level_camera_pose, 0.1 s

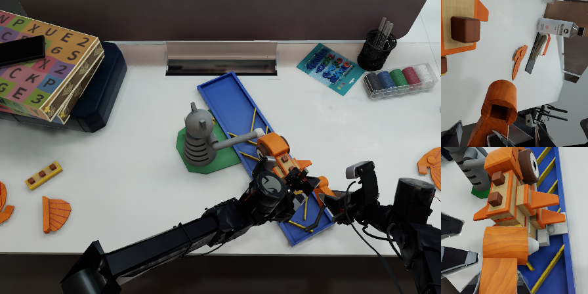R 223 782 289, -65 51 56, 76 45 47, 24. L 179 767 299, 77 46 45, 34 -88 32, 52. Camera 938, -2 88 47, 100 2 0
R556695322435551556576545547024 L545692325577546545534412532052

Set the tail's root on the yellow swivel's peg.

R556695322435551556576545547001 L547693326577546544535412531051
